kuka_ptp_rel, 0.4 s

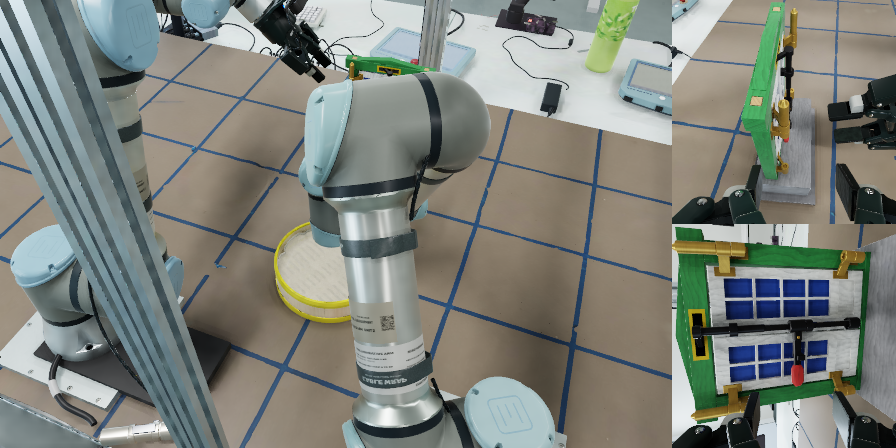R joints 125 -51 111 -222 -116 98, 586 55 193, 95 12 -30, -30 -4 -95, 60. L joints -81 -105 -96 -68 46 89, 629 152 262, 12 -69 -71, -98 -18 0, 60. Camera -367 -279 928, 63 26 -73, 37 -93 0

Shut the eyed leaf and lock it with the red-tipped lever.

END
